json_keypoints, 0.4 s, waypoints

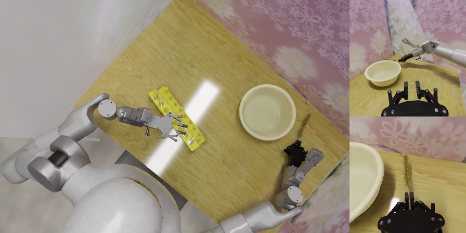R 532 -370 57, 83 16 -53, 18 -98 0, 3. L 277 30 253, 41 -91 -9, -91 -42 7, 17. Camera 216 13 1214, 8 7 -99, 62 -79 0
{"right": {"points": [431.7, -388.8, 120.6, 529.8, -358.6, 57.4, 534.0, -380.9, 57.3]}, "left": {"points": [228.0, 139.0, 263.8, 260.5, 22.4, 254.7, 293.8, 37.7, 252.2]}}

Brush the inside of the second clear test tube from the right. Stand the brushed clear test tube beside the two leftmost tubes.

{"right": {"points": [412.5, -379.1, 162.2, 509.8, -350.3, 97.3, 513.6, -370.0, 97.4]}, "left": {"points": [248.8, 136.5, 292.4, 289.1, 23.4, 282.4, 307.3, 31.5, 284.5]}}
